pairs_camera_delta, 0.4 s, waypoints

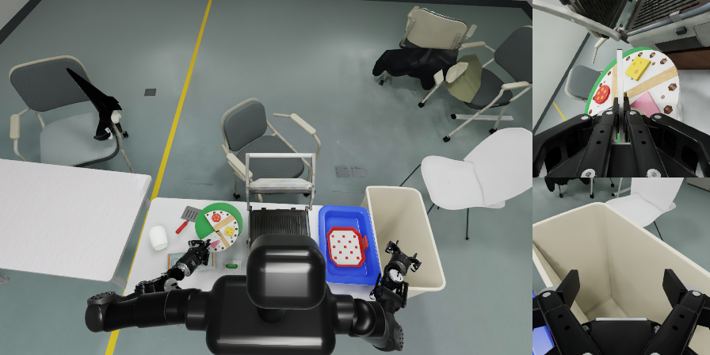R 636 320 1332, 58 -32 75, 75 56 -34, 87. L -250 280 1268, 43 -44 79, 40 87 28, 6. Camera 1423, 2 -55 -84

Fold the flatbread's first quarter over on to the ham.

R: position x=+0 y=+0 z=+0 grip=+1 | L: position x=+7 y=+19 z=+7 rotation rx=+13.2 ry=-7.8 rz=+5.3 grip=-6
